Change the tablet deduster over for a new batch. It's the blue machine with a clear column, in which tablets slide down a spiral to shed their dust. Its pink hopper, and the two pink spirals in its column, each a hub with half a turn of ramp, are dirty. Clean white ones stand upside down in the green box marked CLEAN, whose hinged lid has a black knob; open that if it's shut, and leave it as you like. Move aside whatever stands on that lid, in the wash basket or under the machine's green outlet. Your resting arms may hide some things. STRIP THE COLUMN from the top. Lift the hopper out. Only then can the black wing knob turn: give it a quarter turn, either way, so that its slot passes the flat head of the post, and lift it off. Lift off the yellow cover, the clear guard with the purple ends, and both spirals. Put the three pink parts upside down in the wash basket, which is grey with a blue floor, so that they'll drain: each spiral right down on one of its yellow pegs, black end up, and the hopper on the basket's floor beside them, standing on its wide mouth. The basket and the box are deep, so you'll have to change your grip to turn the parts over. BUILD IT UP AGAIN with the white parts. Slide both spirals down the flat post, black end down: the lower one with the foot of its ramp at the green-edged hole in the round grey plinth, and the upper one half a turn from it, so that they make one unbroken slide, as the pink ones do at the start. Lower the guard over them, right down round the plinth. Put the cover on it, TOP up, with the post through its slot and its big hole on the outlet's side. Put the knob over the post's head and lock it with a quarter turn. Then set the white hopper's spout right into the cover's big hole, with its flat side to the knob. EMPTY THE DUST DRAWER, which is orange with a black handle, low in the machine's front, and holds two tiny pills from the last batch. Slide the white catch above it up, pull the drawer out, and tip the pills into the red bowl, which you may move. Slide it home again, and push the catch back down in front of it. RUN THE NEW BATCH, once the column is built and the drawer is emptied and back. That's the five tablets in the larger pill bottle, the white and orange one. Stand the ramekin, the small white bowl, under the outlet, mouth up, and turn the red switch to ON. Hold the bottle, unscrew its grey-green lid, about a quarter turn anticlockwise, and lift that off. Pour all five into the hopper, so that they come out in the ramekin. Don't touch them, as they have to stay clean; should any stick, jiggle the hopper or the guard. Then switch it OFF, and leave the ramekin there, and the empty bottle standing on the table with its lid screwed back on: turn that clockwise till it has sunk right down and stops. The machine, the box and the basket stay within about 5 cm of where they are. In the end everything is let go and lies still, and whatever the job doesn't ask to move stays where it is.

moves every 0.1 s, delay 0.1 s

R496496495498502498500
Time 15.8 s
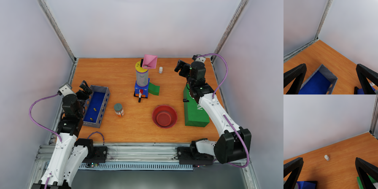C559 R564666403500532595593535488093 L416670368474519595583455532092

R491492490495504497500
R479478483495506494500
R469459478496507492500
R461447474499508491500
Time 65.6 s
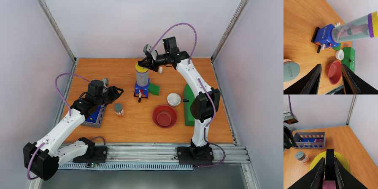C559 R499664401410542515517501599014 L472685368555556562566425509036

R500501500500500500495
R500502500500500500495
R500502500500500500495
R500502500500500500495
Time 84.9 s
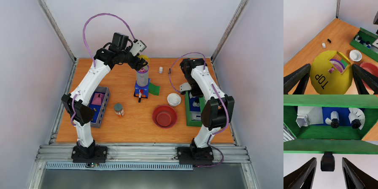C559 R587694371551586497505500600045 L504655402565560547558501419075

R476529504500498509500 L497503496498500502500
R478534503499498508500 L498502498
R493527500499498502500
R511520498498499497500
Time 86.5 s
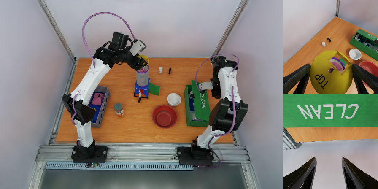C559 R612695369531595495510502600045 L503655402564562546558500419075

R495495507503494504500
R493494507504495503500
R494494507504496502500
R494494507504496502500
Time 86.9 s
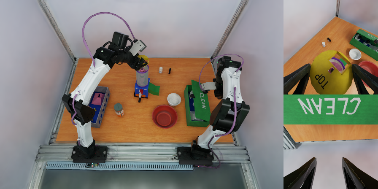C559 R613695369528596496508502600045 L503655402564562546558500419075

R495494506503497502500
R496494505503498501500
R497496503
R498499501
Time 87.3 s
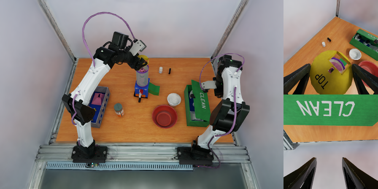C559 R613694371526596499506500600045 L503655402564562546558500419075

hold
hold
hold
hold
hold
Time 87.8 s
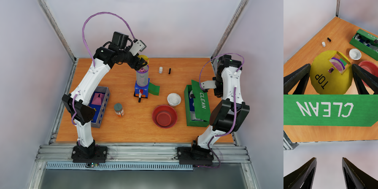C559 R612694371527596500505499600045 L503655402564562546558500419075

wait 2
R490496498 L490496493
R479491497499502500500 L481494485
R471486499499501500500 L461492484500498500500
R468482499499501500500 L445488485501496500500
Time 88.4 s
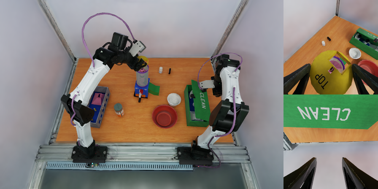C559 R609692372527596501503498600045 L501656400563563546558500419075

R480486496 L437493510502490499500
R492494493498504500500 L438506530501486499500
R501500491497505500500 L451529544500484499500
R503501492497505500500 L460547550499483499500
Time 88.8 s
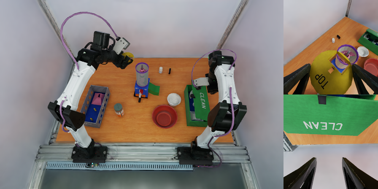C559 R601688373526596503500496600045 L481651403557560556569503427075

R503501493497504500500 L471563548498482499500
R503501493497504500500 L476566547500480498500
R503501494497503500500 L482571544501480497500
R503500496 L485574542502480497500
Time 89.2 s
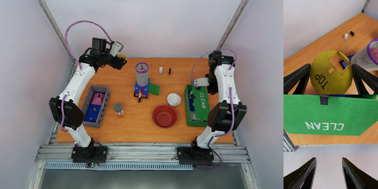C559 R601688373526597502502497600045 L472666413548562562578503437075

R503500499 L490577538503480497500
R503500500 L494578535503481497500
R503501501 L500578529503482496500
R502503501 L504578525504483496500
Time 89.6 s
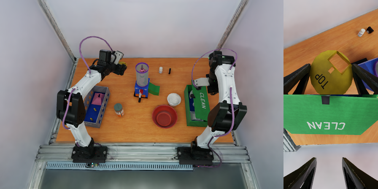C559 R601688372526597501504498600045 L468693423536562570588503453075

R501503501 L509575519503485496500
R501503502 L510573515503487497500
R500502501 L507561512503489497500
L504551508502492497500
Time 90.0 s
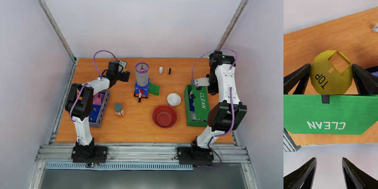C559 R602688372526597500504499600045 L471717427529562573593502462075

L501543505502494498500
L499539503501496498500
L499535500500497499500
L499533497499497499500
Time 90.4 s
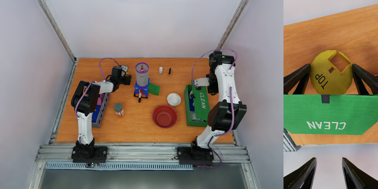C559 R602688372526597500504499600045 L472728429526560575594502466075

L498529495498497500500
L498527495498498500500
L499523494497498500500
L499521494497498500500
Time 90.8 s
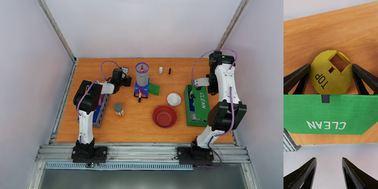C559 R602688372526597500504499600045 L472732430526559576594502467075

L499519493497498500500
L498517493497498500500
L498518492496498500500
L498519492496498500500
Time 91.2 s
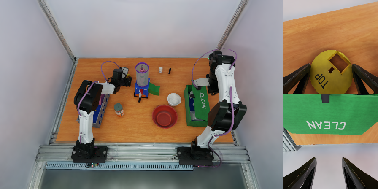C559 R602688372526597500504499600045 L472733430526559577594502467075

L498517493496498500500
L499512495497499500500
L499505498
L500505498
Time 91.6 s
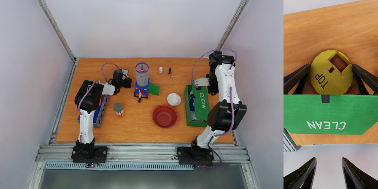C559 R602688372526597500504499600045 L472736429525560576595501468075

L500504498
L500504498
L499504498
L499504498
L500504498
L500504498
L500504498
L500504498
L499504498
L499504498
L500504498
L499504498
L499504498
L499504498
L499504498
L499503498499500501517
L499503498499500501517
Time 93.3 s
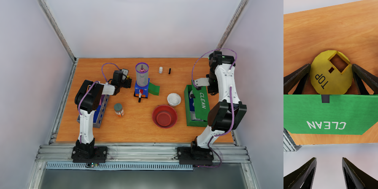C559 R602688372526597500504499600045 L472736429525560576595500469077

L499502499499500500513
L501491503
L501490503
L501490503
L500491504
L501491504
L500491503
L500492503
L498483494502500500500
L495474485501500500500
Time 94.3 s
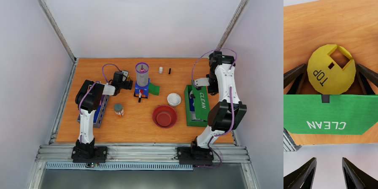C559 R602688372526597500504499600045 L471739427524563574595501468091

L491455472500501500500
L489437466501503499500
L488422469503506497500
L488419472503510496500
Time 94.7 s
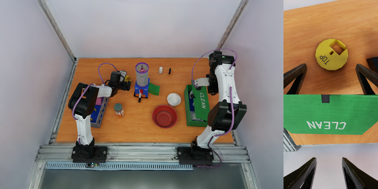C559 R602688372526597500504499600045 L468728419524564573595500468091

L488423476502513496500
L487431475500514497500
L492432474500516497500
L499424475502518496500
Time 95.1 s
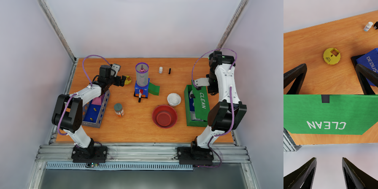C559 R602688372526597500504499600045 L463703412533559574592498461091

L508415474507521494500
L514412471509524493500
L531423467513527492500
L545432465515530491500
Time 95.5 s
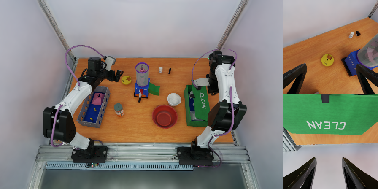C559 R602688372526597500504499600045 L464679406548551572584496446091

L562462467515530491500
L573484470515529492500
L567502476512523493500
L554514482509518495500
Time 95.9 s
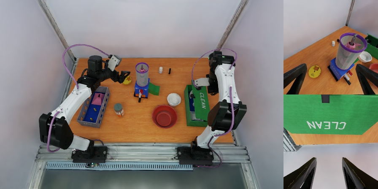C559 R602688372526597500504499600045 L480669396568539562568497427091

L530506493508510496500
L516499502507506497500
L508496505505503498500
L506496504504503498500
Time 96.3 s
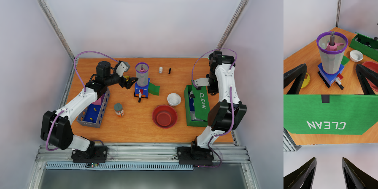C559 R602688372526597500504499600045 L490673392575535556560499420091

L506498503503503499500
L505499504502502499500
L505500503
L503499502
